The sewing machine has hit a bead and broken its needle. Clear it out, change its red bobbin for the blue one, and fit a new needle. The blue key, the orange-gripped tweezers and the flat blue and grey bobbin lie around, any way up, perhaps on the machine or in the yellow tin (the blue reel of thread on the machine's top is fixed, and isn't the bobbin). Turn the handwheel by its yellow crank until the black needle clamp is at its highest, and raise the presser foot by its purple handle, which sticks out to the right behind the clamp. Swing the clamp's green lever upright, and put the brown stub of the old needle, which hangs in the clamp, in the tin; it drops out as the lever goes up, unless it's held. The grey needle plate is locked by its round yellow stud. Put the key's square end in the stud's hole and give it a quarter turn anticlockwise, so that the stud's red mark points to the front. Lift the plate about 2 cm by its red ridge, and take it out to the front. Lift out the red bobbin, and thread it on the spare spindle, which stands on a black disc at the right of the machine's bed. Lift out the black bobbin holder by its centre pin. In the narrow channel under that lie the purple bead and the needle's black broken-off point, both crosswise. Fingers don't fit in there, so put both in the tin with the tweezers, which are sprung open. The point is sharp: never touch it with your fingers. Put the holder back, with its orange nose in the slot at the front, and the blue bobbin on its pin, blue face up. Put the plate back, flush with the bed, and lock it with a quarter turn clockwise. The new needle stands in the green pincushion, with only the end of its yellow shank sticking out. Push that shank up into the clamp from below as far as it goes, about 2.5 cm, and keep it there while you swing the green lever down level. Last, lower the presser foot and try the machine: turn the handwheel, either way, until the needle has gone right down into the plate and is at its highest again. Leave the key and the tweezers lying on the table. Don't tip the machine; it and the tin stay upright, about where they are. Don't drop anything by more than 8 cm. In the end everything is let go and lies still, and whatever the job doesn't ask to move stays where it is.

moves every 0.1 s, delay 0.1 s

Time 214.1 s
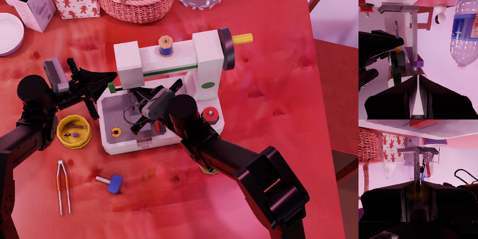C569 R476743366427522565434501425008 L467731369590501543457501590003

L502494488
L502492488
L505493484
L507495481501504500500
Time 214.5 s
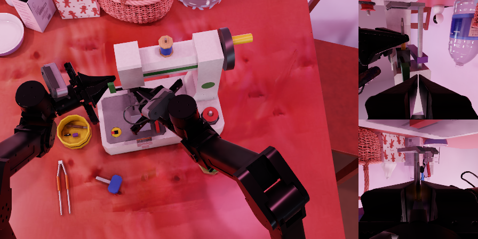C569 R476743366427522565434501425008 L466729367588501547453501588002

L510499478501506500500
L513501475501508500500
L514504474500509500500
L515508473499509500500
